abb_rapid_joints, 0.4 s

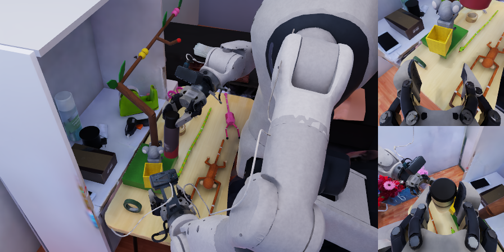R joints -70 -64 27 -121 -59 5 34, 306 165 330, 39 88 -26, 91 -41 -3, 42. L joints 86 -19 -21 -91 52 -8 41, 297 274 152, 60 -72 -34, -77 -64 -1, 75. Camera 53 802 957, 22 -69 -69, -95 -30 0
T_ROB_R: MoveAbsJ [-70.1,-64.3,27.3,-120.6,-58.9,5.0,34.4], vmax, fine, tool0;
T_ROB_R: g_MoveTo 42.2;
T_ROB_L: MoveAbsJ [86.3,-19.0,-21.4,-90.8,51.8,-8.2,40.7], vmax, fine, tool0;
T_ROB_L: g_MoveTo 75.2;

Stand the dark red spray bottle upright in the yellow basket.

T_ROB_R: MoveAbsJ [-66.9,-72.4,26.0,-111.7,-62.7,8.1,39.4], vmax, fine, tool0;
T_ROB_R: g_MoveTo 0.0;
T_ROB_L: g_MoveTo 75.8;
